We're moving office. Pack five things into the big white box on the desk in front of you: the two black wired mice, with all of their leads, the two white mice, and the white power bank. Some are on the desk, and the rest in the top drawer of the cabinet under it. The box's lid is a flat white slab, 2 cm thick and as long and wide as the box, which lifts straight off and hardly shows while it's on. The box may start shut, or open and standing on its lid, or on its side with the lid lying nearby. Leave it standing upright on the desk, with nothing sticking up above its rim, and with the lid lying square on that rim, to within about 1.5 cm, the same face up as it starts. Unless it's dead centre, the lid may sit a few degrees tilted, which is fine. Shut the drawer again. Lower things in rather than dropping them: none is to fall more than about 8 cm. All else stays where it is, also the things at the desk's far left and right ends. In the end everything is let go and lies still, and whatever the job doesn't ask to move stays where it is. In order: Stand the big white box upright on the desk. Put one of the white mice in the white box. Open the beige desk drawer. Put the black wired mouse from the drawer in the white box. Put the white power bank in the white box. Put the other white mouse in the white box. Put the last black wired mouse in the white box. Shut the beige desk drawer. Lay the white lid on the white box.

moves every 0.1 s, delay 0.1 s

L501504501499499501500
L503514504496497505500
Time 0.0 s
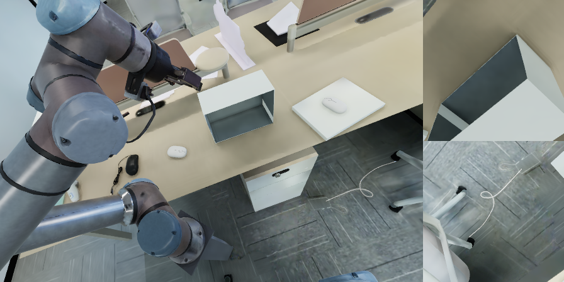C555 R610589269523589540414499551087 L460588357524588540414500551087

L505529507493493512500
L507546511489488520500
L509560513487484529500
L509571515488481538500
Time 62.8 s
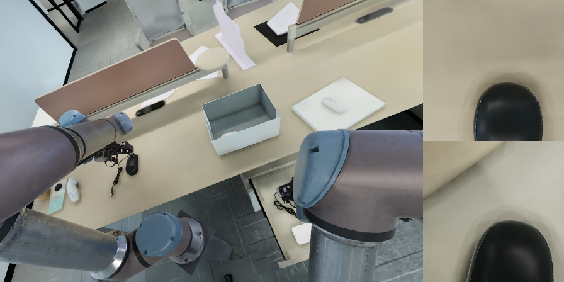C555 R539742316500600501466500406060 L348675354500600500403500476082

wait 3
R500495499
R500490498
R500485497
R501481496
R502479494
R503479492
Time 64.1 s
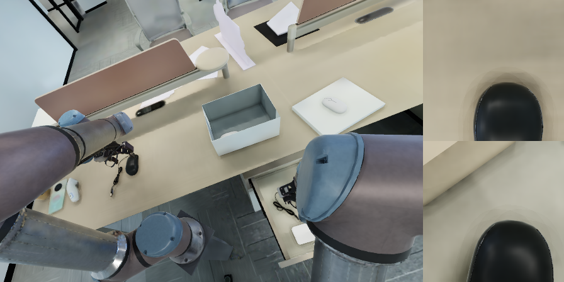C555 R540734313500600500466500406060 L348675354500600500403500477082

R502493497
R501496499
R501497499
R501498500
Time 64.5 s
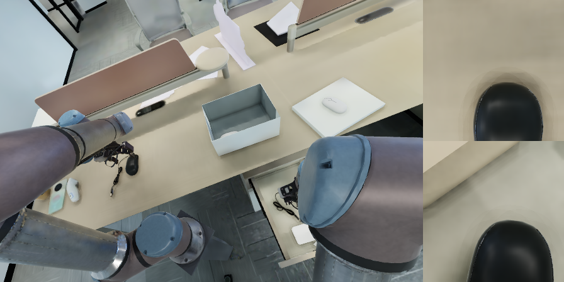C555 R540733312500600500466500406059 L348675354500600500403500477082

hold
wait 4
R500497501
R502489505500504500490
R504475511500509500490
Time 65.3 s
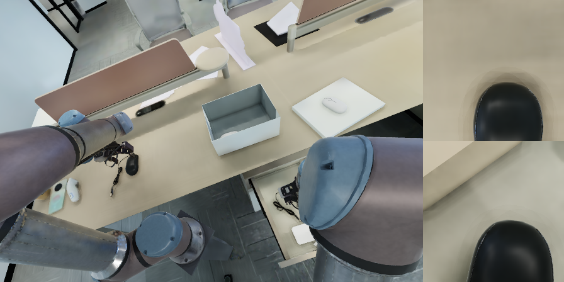C555 R540732312500600500466500406059 L348675354500600500403500477082

R507457517500515500490
R509437522500521500490
R511418523500526500490
R512401521500531500490
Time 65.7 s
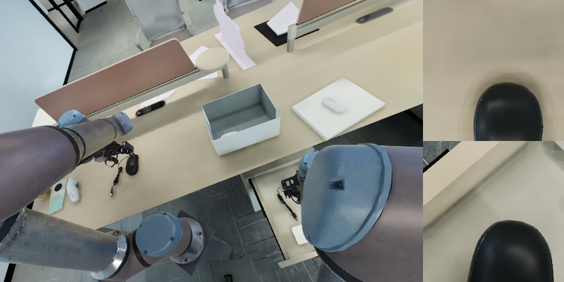C555 R542721316500600500453500412059 L348675354500600500403500477082

R512385516500535500490
R511373508500538500490
R508399503500530500490
R506394495500531500490
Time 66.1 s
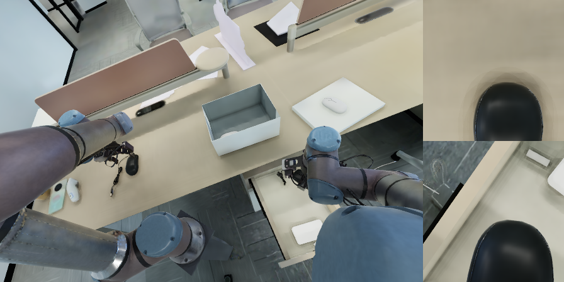C555 R545694320500600500430500429059 L348675355500600500403500477082

R504390485500532500490
R502380475500535500490
R499375465500536500490
R498404469500528500490
